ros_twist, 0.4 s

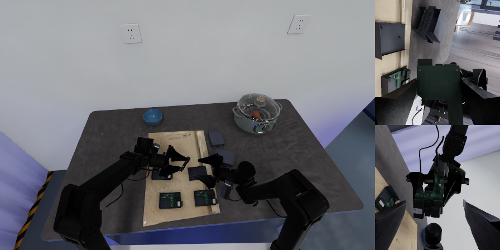R 310 -33 171, 24 97 9, 29 -16 94, 85. L 343 33 159, 2 -93 -36, 19 -35 92, 61. Camera -43 28 837, 67 -3 -74, -6 -100 -1

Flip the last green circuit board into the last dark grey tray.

right_twist: {linear: {x: 0.000, y: 0.000, z: 0.000}, angular: {x: 0.00, y: 0.00, z: 0.00}}
right_gripper: {position: 0.086}
left_twist: {linear: {x: -0.043, y: 0.011, z: 0.025}, angular: {x: -0.23, y: 0.17, z: 0.03}}
left_gripper: {position: 0.020}
